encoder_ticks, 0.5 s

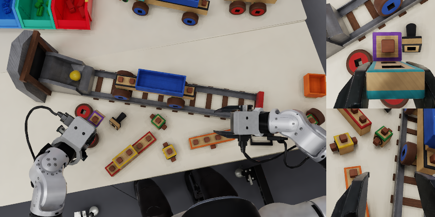R joints -29 -92 24 -30 58 14 40, 242 -92 148, 26 78 -57, 96 -17 21, 43. L joints -9 79 13 -22 -38 49 -46, 288 228 120, 59 -37 -72, -70 -67 -23, 31. Camera 138 62 822, 23 -4 -97, -17 -98 0
1713,997,2316,1709,2704,2203,2499,43,1940,2943,2198,1802,1610,2609,1527,31

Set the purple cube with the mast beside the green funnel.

1713,997,2316,1709,2704,2203,2499,43,1878,2961,2117,2048,1647,2584,1447,0
